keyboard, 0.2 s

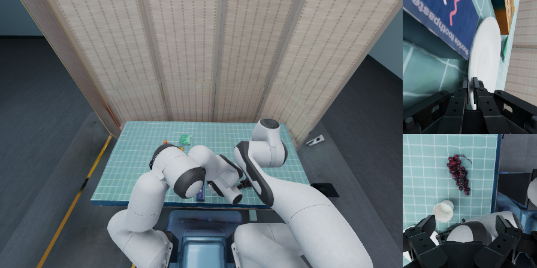R 249 766 397, 0 100 -2, 0 -2 -100, 85. L 52 1037 513, -42 49 76, -24 -87 43, 7. Camera 1061, 0 78 63, 100 0 0

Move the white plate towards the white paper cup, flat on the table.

L> a1 x6
